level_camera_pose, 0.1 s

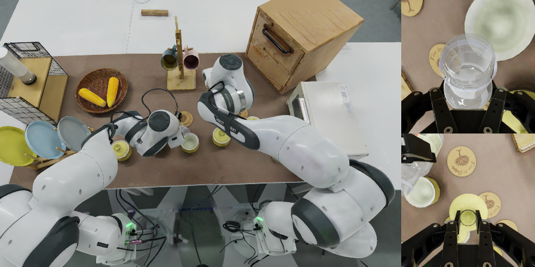R 37 846 468, -15 99 8, 44 -1 90, 28. L -115 942 418, 5 93 35, -35 34 -87, 63. Camera 1025, 0 92 38, 100 0 0
R509711367485599508544499590028 L471735354505593535465534413063

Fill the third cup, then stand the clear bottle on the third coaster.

R509711367485599508544499590000 L472734353517594528469533411023
